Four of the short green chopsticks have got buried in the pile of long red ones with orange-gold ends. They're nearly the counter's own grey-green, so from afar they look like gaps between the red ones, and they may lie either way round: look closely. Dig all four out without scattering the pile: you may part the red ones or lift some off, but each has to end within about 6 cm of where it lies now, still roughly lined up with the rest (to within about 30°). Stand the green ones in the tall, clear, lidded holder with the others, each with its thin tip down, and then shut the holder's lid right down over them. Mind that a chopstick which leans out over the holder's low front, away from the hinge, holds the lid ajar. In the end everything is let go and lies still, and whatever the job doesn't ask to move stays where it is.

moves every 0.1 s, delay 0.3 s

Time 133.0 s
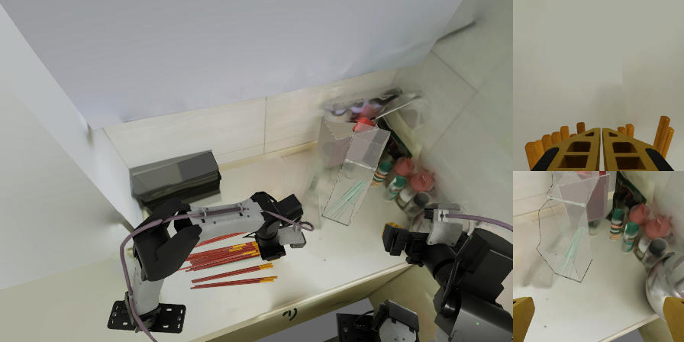C555 R588656316504554584600502494094 L514722320514598486521483404000

L491518496499500506500
L490517497500500506500
L492510498501500504500
L494505499502500502500
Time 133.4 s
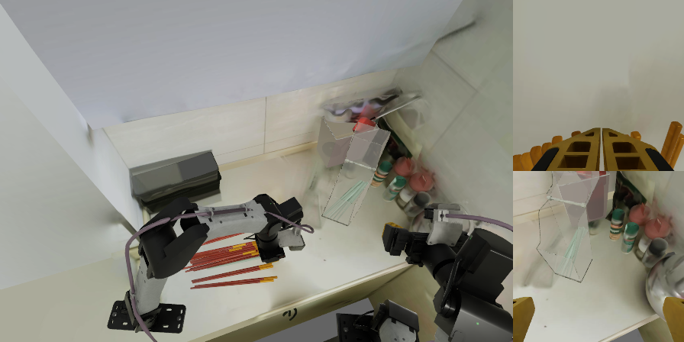C555 R588656316504554584600502494094 L513724320511598484522482404000

L493504502504500503514
L493503505506500503509
L492503506507500504505
L491503509509500504505
L490502511510500505507
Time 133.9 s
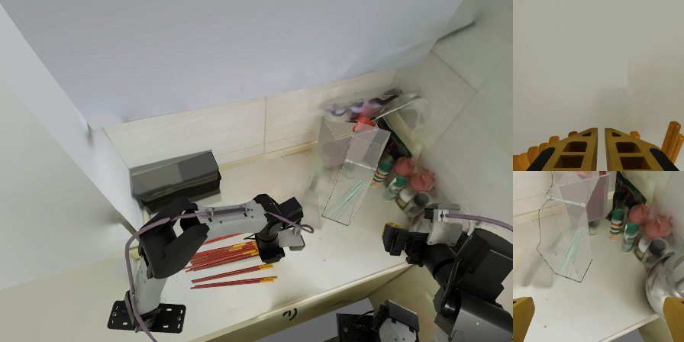C555 R588656316504554584600502494094 L513724320512598484521482404007

L490502511510499505500
L490502508508500504500
L491502506506500504500
L492502505505500503500
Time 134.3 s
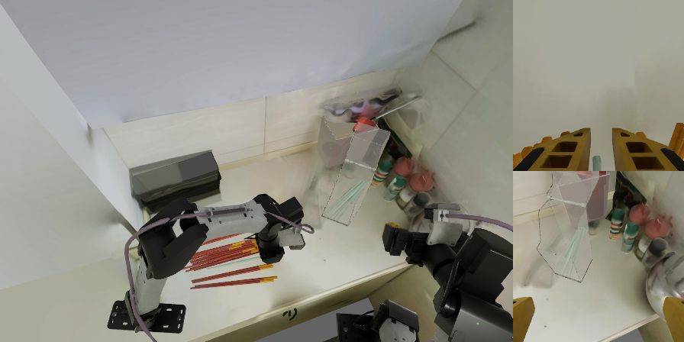C555 R588656316504554584600502494094 L513724321511599488522486403015

L492502504505500503500
L492502504505500503500
L492502504505500503500
L492502504505500503500
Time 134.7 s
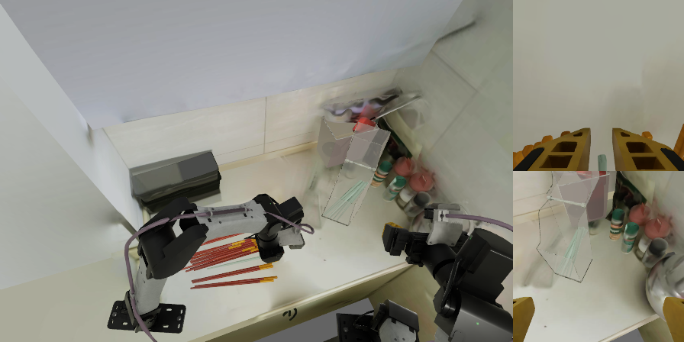C555 R588656316504554584600502494094 L513724322510599489522487403015

L492502504505500503500
L493502502504500503500
L494502500
L496502498
L496502497
L497502497
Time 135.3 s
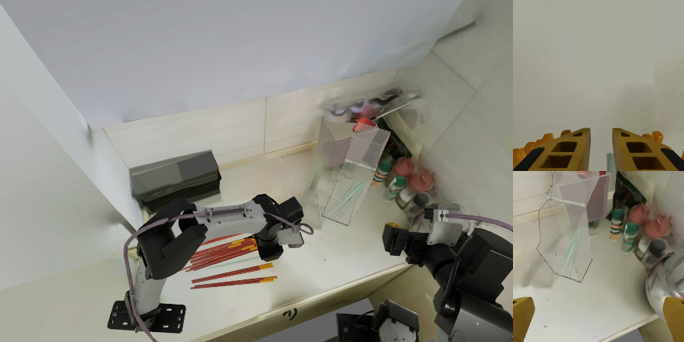C555 R588656316504554584600502494094 L512724324509599494522492403015

L497501497
L497502496
L497502497
L497502497
L497502496
L497502496
L497501496
L499498494498500499507
L501495492496500498507
L500495492496500499500
L499496492496500499500
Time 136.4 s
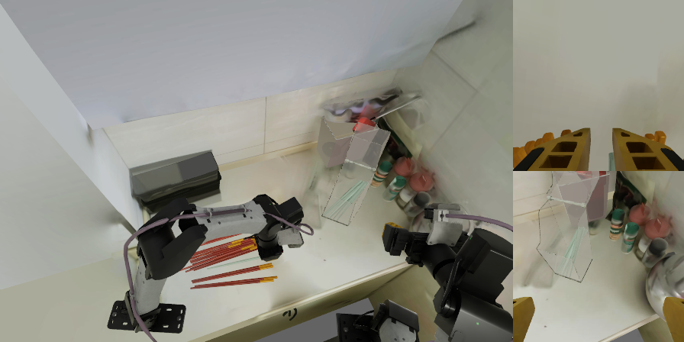C555 R588656316504554584600502494094 L512724324508600495522493403017

L493496492495500502500
L487497490493500504500
L484499490493500505500
L486500492493500504500
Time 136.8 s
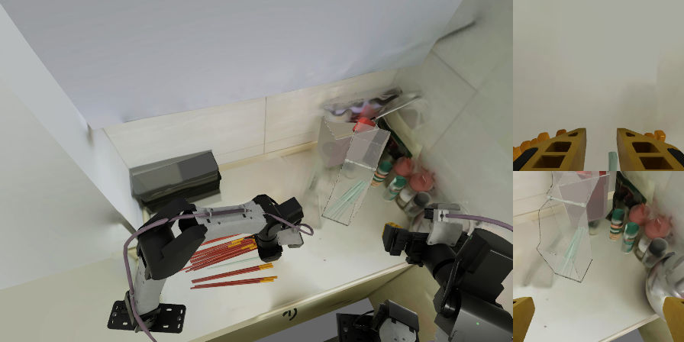C555 R588656316504554584600502494094 L511724324508600494522493403021

L489500492494500504500
L492503493494500503500
L496506494495500502500
L497509494495500502500
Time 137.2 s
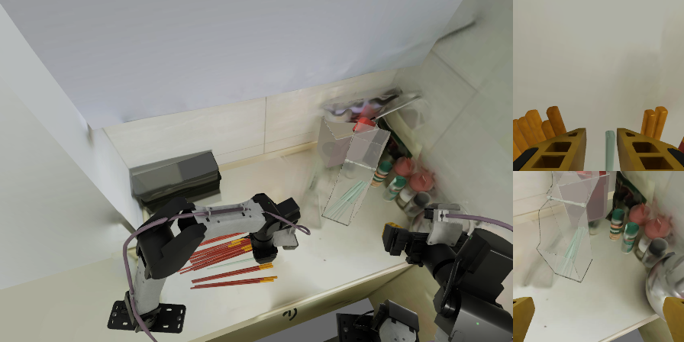C555 R588656316504554584600502494094 L506724322501600490522490403021

L496512493494500503500
L496513493494500503500
L495514493494500504500
L496513493494499503500
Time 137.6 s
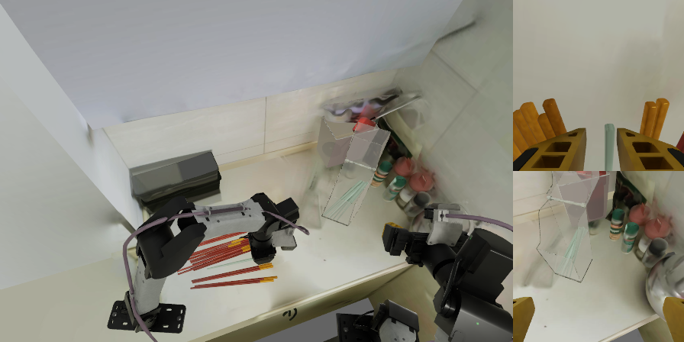C555 R588656316504554584600502494094 L505724322499599489522490403021

L496512493494499503500
L496512493494499503479
L496512493494499503479
L497511491494500503495
L497511491494500503500
L497511491494500503500
L497511492494499503496
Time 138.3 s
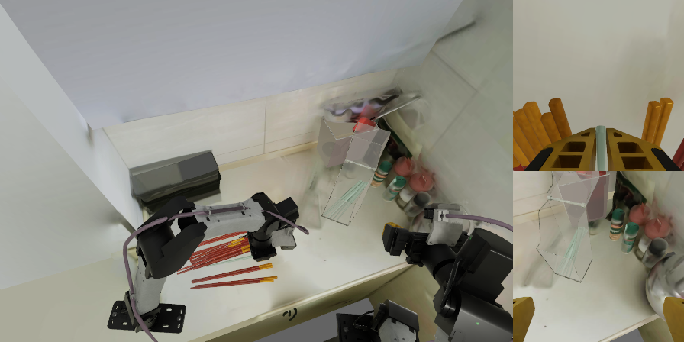C555 R588656316504554584600502494094 L505724322499599490522490403005

L497511492494499503496
L497511492494500502496
L497511492494500502496
L497511492494499502496
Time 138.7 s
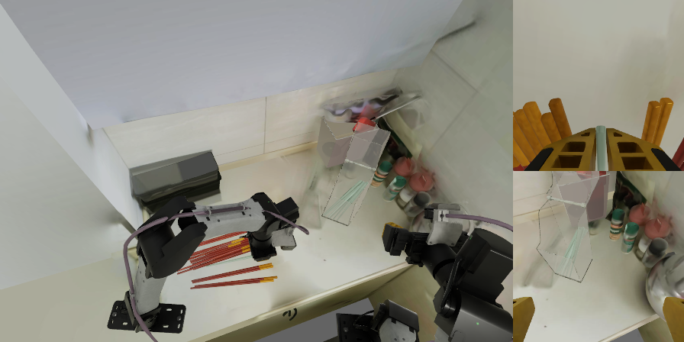C555 R588656316504554584600502494094 L505724322499599489522490403006

L497511492494499502496
L497511492494499502496
L497511492494499502496
L497511492494499502496
L497511492494499502496
L497511491494499502496
L497511492494499502496
L497511492494499502496
L497511492494499502496
L501498494497499499496
L504485496499500495496
L507472498502500491496
L509460500504500488496
L520446507507497482496
L530441512509494479496
L538437517510492477496
L545431523511490474496
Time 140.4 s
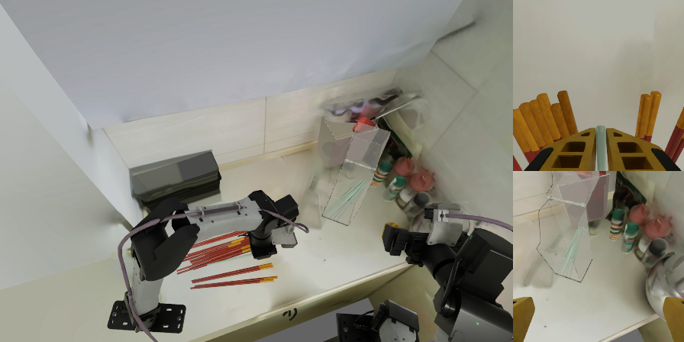C555 R588656316504554584600502494094 L506719323504600493521492403006

L547426523512489472496
L546424522512489472496
L544424521512488473496
L543424522512488473496
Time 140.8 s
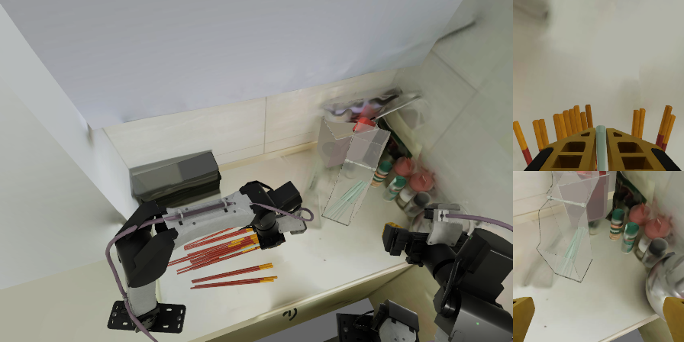C555 R588656316504554584600502494094 L516705329523597504526498403006

L541423521512488474496
L540421520512489474496
L540420520512489473496
L539423520511489474496
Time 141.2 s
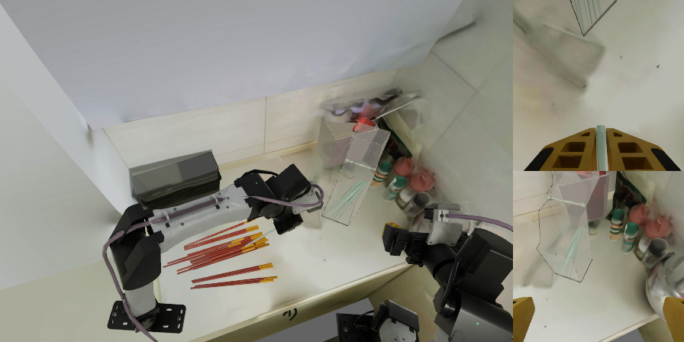C555 R588656316504554584600502494094 L529687337545587519536502407006

L538429520511489475496
L539435521510489476496
L540444522509489477496
L542447524509489477496
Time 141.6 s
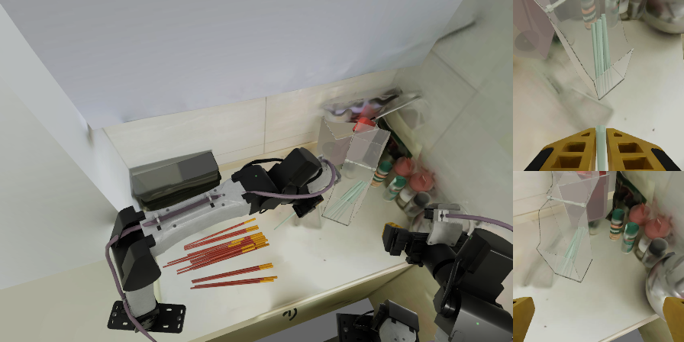C555 R588656316504554584600502494094 L542665344563568536546504411006

L540456523508490480496
L537464521507492482496
L535469519507493483496
L523476511504495488496
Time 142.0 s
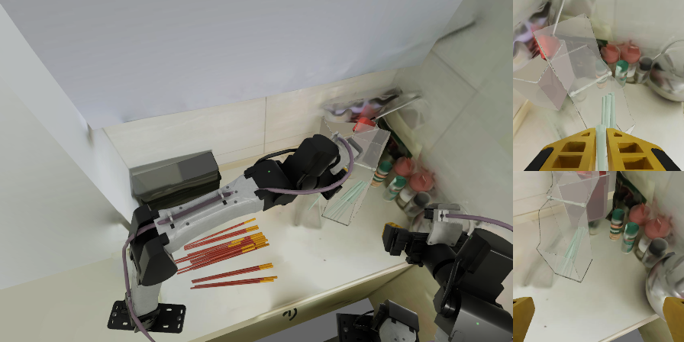C555 R588656316504554584600502494094 L556648353573547550555503417006

L521482508503496489496
L521481508503497489496
L522482508503497489496
L520486506503498490496
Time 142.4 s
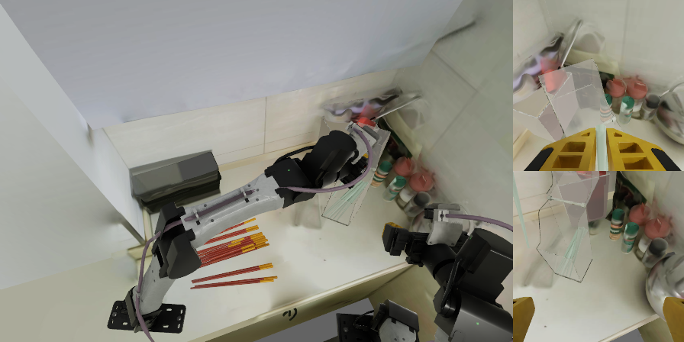C555 R588656316504554584600502494094 L567644359574534558561501421006

L517486504502499491496
L512488501501500492496
L509489499501500493496
L508491498501500494496
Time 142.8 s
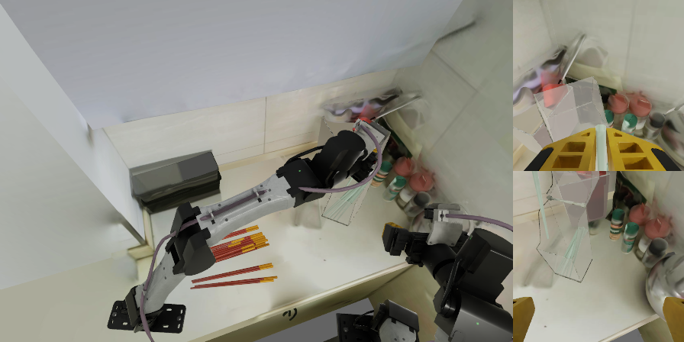C555 R588656316504554584600502494094 L573643363574527562564500423006

L508496498500501495496
L509499497499501496496
L509500497499501496496
L508498496499501496496
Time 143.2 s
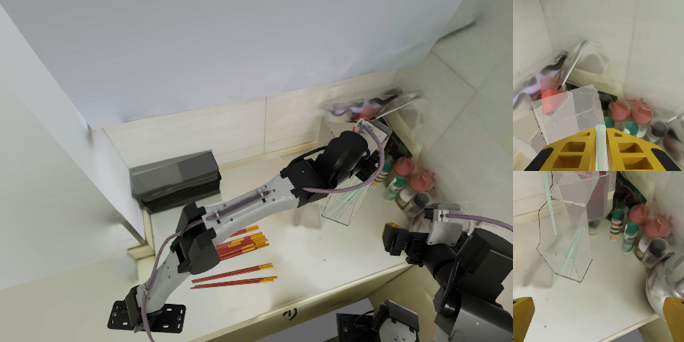C555 R588656316504554584600502494094 L574643365574523563565499424006

L507494495500501496496
L505492495500501496496
L505491495500502496496
L505492495499502496496
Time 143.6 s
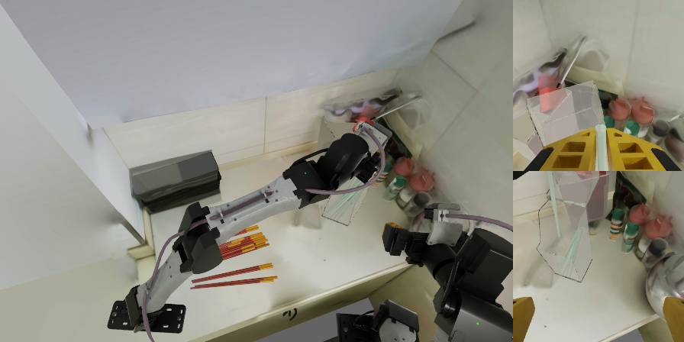C555 R588656316504554584600502494094 L575645365574524563565499424006

L505492495499502496496
L505492495499502496496
L505492495499502496496
L505492495499502496496
L505492495500502496496
L504492495500502497496
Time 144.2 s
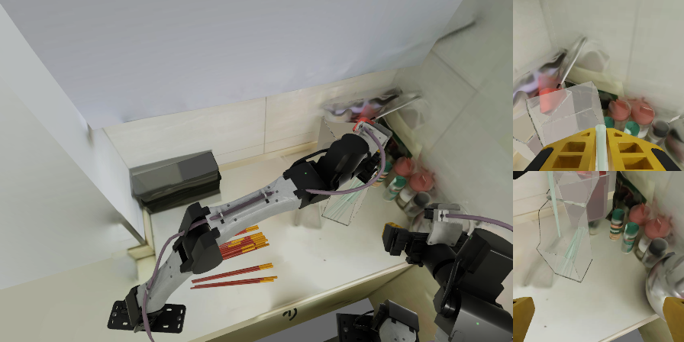C555 R588656316504554584600502494094 L576645365574524564566499424006

L503494496
L502495497
L502496498
L502497498
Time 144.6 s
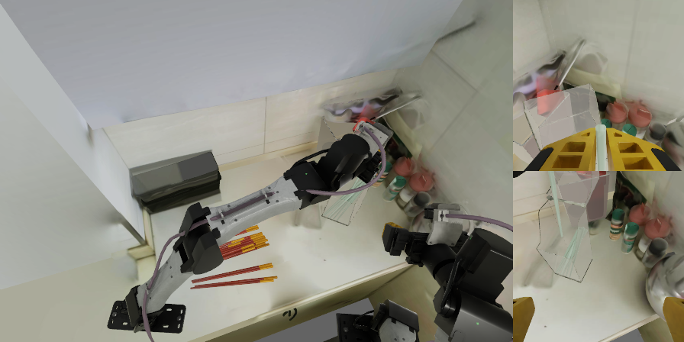C555 R588656316504554584600502494094 L576644365574522563565497424006

L502497498
L502498498
L501498498
L501498498
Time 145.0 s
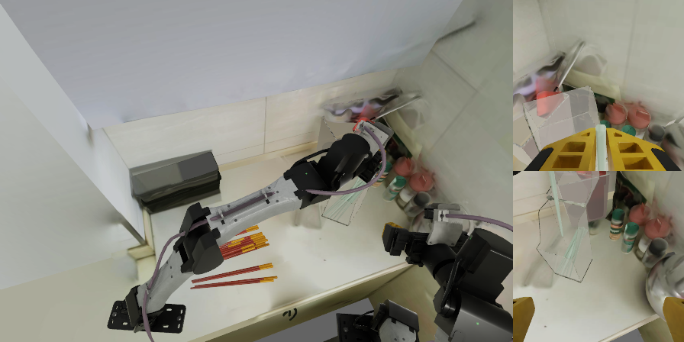C555 R588656316504554584600502494094 L576644365574522563565497424006

L501498498
L501498498
L501498498
L501498498
L501498498
L500509496
L499521495
L496539493
L491539490
L488521490
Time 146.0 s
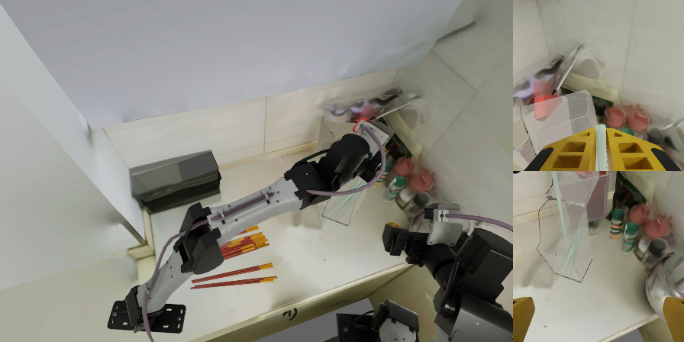C555 R588656316504554584600502494094 L577645365575520563565496424006

L487513489
L487510490502499497496
L488508491
L489510492
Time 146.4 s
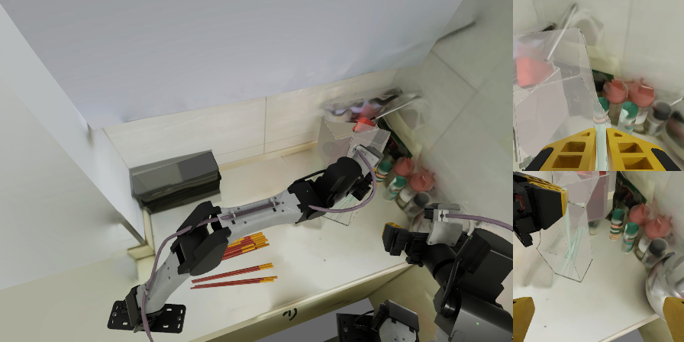C555 R588656316504554584600502494094 L577664363575524562564497423006

L489507494
L489505494
L489503495
L490497496
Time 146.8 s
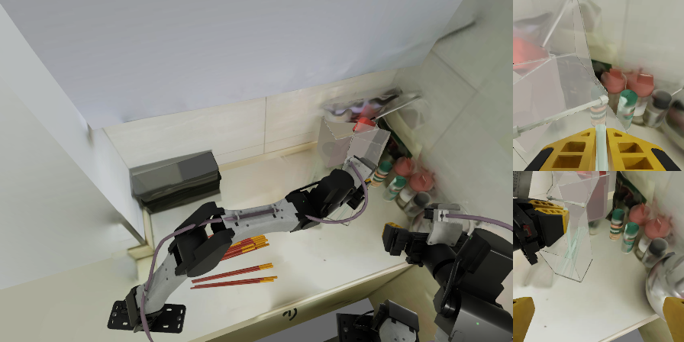C555 R588656316504554584600502494094 L576672361576523561563497423006

L490495497
L491495497
L491497497
L491497497
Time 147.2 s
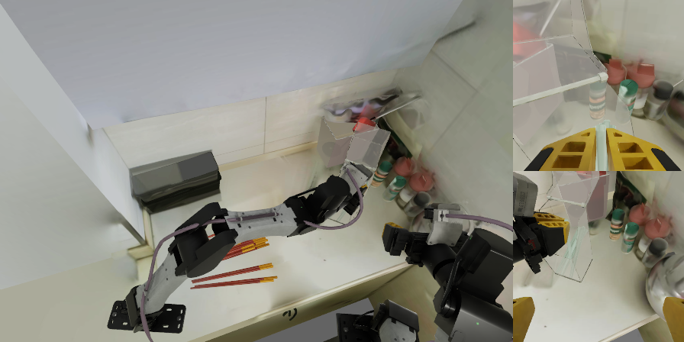C555 R588656316504554584600502494094 L575677360576523561563497423006

L491499497
L491500497
L491498498
L492496498
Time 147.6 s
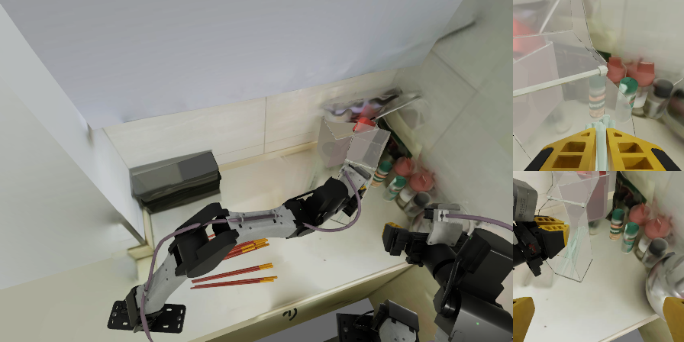C555 R588656316504554584600502494094 L575679360576522561563496422006

L492494499500498500514
L492493499500498500510
L492493499500498500505
L492493499
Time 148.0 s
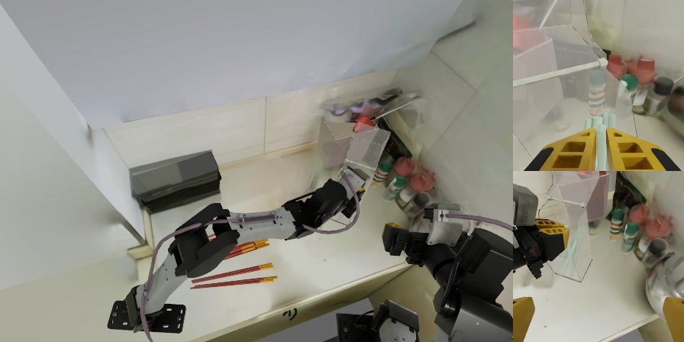C555 R588656316504554584600502494094 L575680359576522561563496422007

L492493499
L492493499
L493492499
L495490499
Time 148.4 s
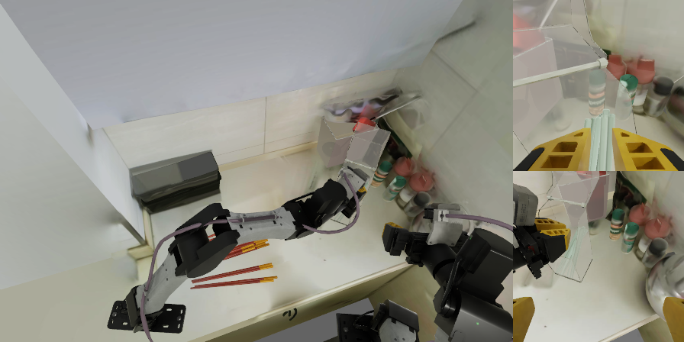C555 R588656316504554584600502494094 L575680359576522561563496423014

L497492500
L498497499
L498499499
L498499499
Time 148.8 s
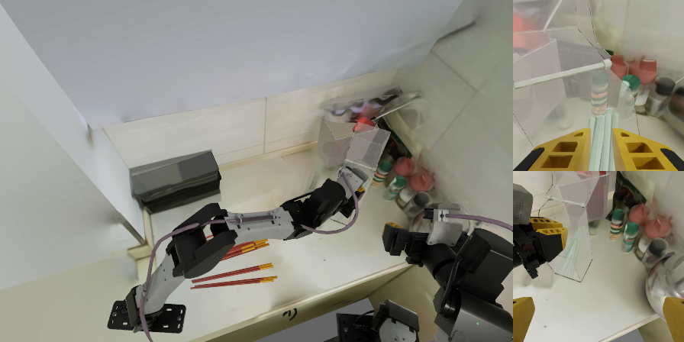C555 R588656316504554584600502494094 L573679359575522562564496423014

L499499499
L499498499
L499498499
L499498499
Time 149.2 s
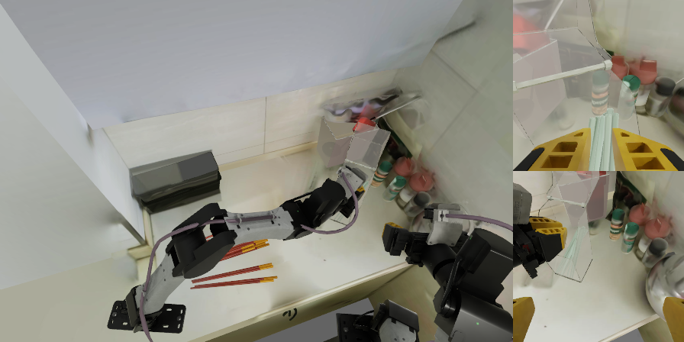C555 R588656316504554584600502494094 L573679359575522562564496424014

L499498500
L499498499
L499498500
L499498500
L491493492
L483487485
L476479480
L472472478501501497500
L472474480501501497500
L471479495498505495518
L470484509495510493518
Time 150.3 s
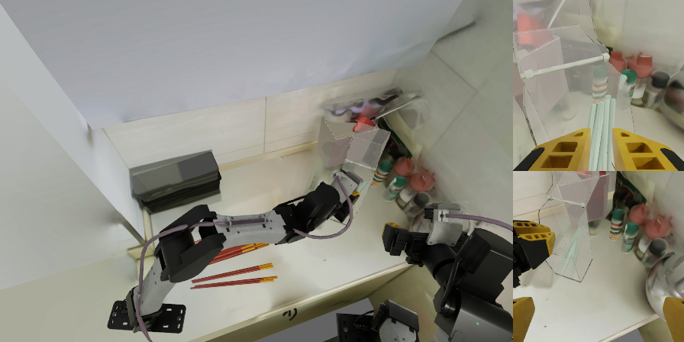C555 R588656316504554584600502494094 L567676354575524562564497423014

L474490514494512493508
L474493524492514492517
L479494523491518491517
L485495517492518492508
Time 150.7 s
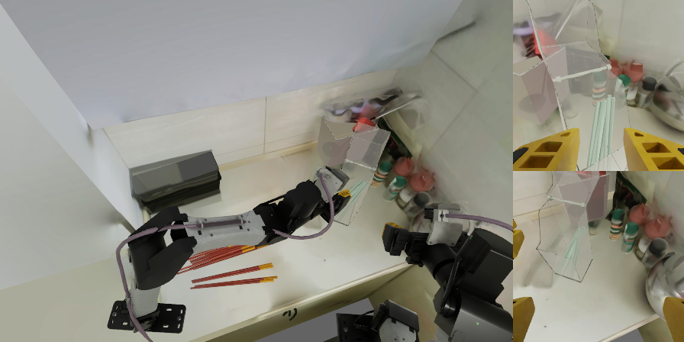C555 R588656316504554584600502494094 L556668352579521558561492421031

L489496517491521492513
L493495517489524491513
L499494521487526491516
L507497524486527491511
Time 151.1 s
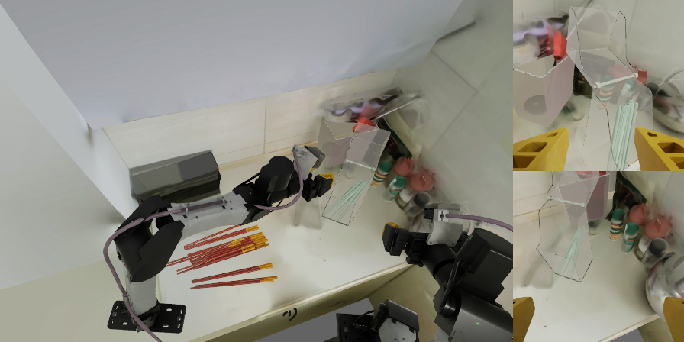C555 R588656316504554584600502494094 L548666363585520548551481416051

L516506519484528493513
L520512516483528494509
L523512515483528494510
L522510514485526495507
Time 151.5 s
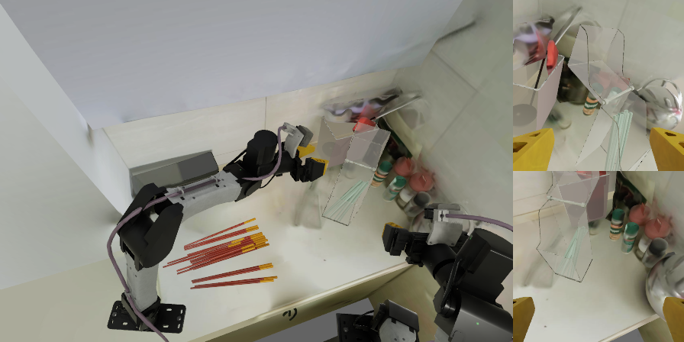C555 R588656316504554584600502494094 L546662372595516528532466411072

L515510509488520496500
L512509508490517497507
L511508509491515497507
L509510511492513498500
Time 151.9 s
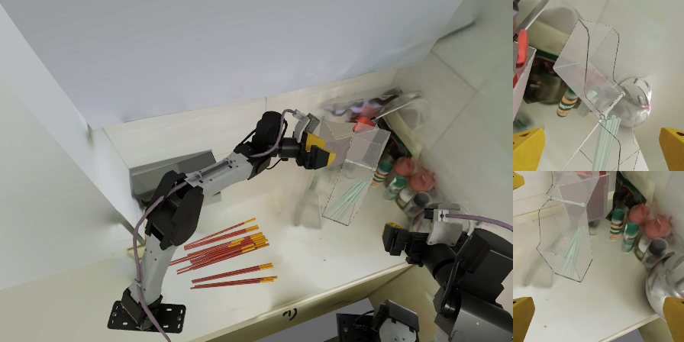C555 R588656316504554584600502494094 L553664378599513503510451413084

L506514511492511499500
L504515510493510499500
L504514510494509499500
L503514510494508499500
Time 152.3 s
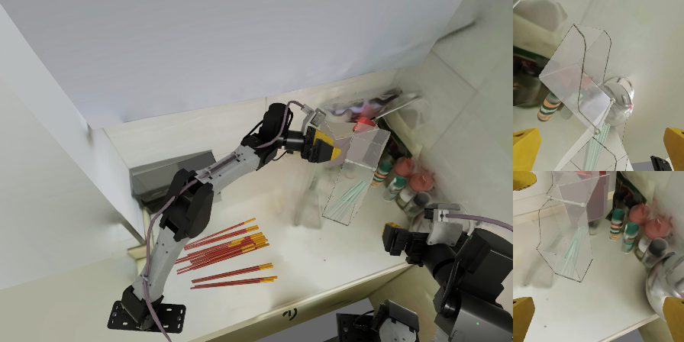C555 R588656316504554584600502494094 L558663380599510490497444417091

L503515510494508499500
L502516510495507500500
L499517508496505500500
L497516507498504500500
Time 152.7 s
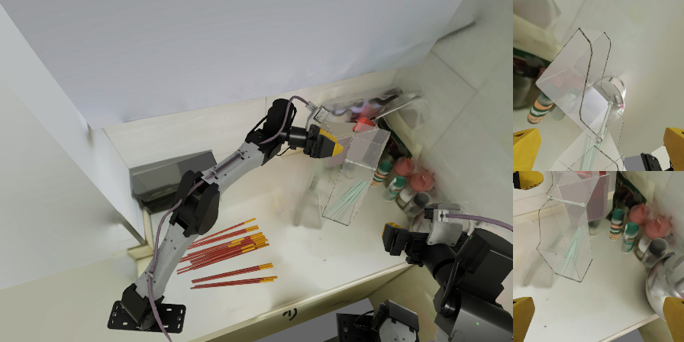C555 R588656316504554584600502494094 L560663381598508482490440421091

L497514506498503500500
L497515507
L497517507
L497518508
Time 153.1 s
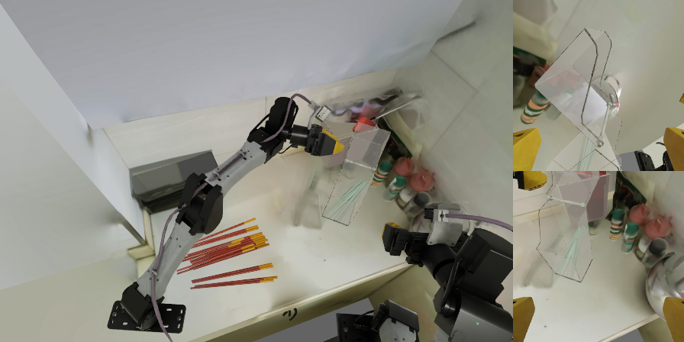C555 R588656316504554584600502494094 L561663382597507478487437423091

L497518508
L497517508
L496517508
L497517507
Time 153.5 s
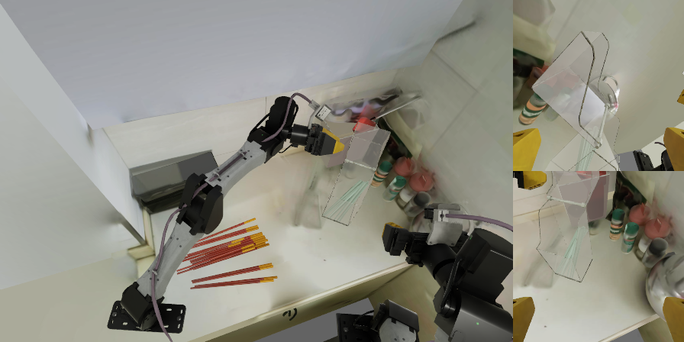C555 R588656316504554584600502494094 L562663382597506477486437423091

L496518508
L497518508
L497518507
L502517504499499503500
L507517501499497505500
L517517500500493506500
L524513501504490504500
